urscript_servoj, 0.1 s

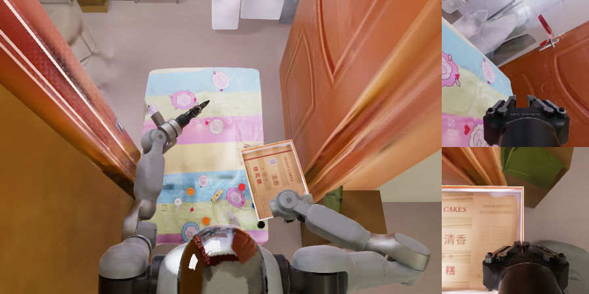R joints -53 29 -29 125 130 46 81, 231 -276 59, 4 -17 -98, -98 -21 -1, 3. L joints 47 -83 -28 -61 -56 38 20, 686 44 146, 71 -66 -24, -14 -46 88, 24. Camera 14 11 1418, 35 -2 -94, -1 -100 2
servoj([-0.9277, 0.5046, -0.5106, 2.1799, 2.2663, 0.8108, 1.4095]) # right
rq_move(247) # right
servoj([0.8265, -1.4504, -0.4878, -1.0560, -0.9730, 0.6627, 0.3451]) # left
rq_move(196) # left

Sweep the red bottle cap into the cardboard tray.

servoj([-1.3986, 0.4555, -0.1183, 2.2595, 2.2253, 0.8122, 1.3507]) # right
rq_move(255) # right
servoj([0.7062, -1.4139, -0.3292, -0.8729, -1.1210, 0.7257, 0.4399]) # left
rq_move(198) # left
